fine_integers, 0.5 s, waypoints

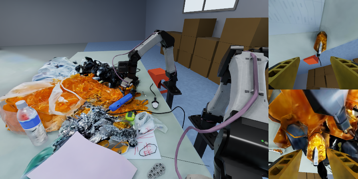R 345 -215 55, 10 -23 -97, 82 -54 22, 61. L 182 559 80, -19 19 -96, -57 -82 -5, 77. Camera 421 641 503, -11 -87 -49, -99 13 -1
34524,-21508,5530,25482,13490,-273,6067,18191,55891,7967,-28588,8805,3571,7734

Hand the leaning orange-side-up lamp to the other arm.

34894,-21545,5318,25351,13606,-39,6122,18664,54116,13082,-29511,6980,3975,7706
